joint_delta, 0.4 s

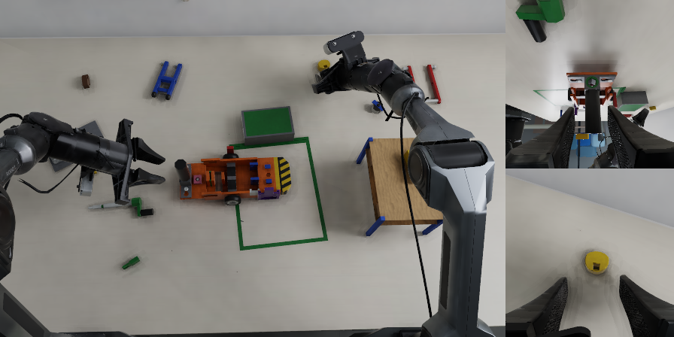R joints 4 144 -107 41 23 -55, 612 -196 25, 62 31 -72, 44 -90 -1, 58. L joints 7 115 -62 -53 63 -54, 339 181 94, 3 -71 -70, 100 6 -1, 37. Camera 3 3 850, 41 -1 -91, -2 -100 0

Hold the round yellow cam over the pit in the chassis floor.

R501489491481503516499 L500500500500500500501
